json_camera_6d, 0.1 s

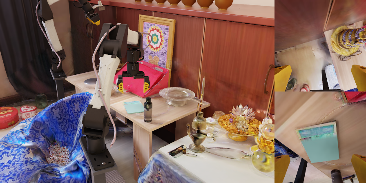R -18 -5 1259, 1 96 29, 100 -2 4, 94. L -271 -451 1733, 42 76 49, 39 33 -86, 94. Camera 560, 0 -92 -39
{"right": {"position": [-0.018, -0.005, 1.259], "rotation": [-0.049, -0.290, 0.956, 0.999, -0.024, 0.044], "gripper": 0.094}, "left": {"position": [-0.271, -0.451, 1.733], "rotation": [0.817, -0.554, 0.156, 0.391, 0.335, -0.857], "gripper": 0.094}}

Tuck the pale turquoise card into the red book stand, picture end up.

{"right": {"position": [-0.025, 0.010, 1.293], "rotation": [-0.241, -0.238, 0.941, 0.970, -0.096, 0.224], "gripper": 0.094}, "left": {"position": [-0.271, -0.451, 1.733], "rotation": [0.817, -0.554, 0.156, 0.391, 0.335, -0.858], "gripper": 0.094}}
